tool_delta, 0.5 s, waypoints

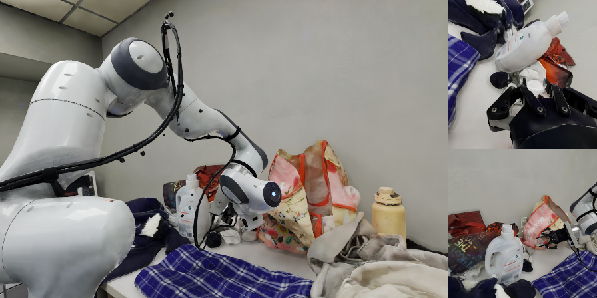R -12 260 882, -41 35 84, 38 -78 50, 45. Camera 432, 0 2 100, 100 5 0

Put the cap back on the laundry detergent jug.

R559553515475506423459
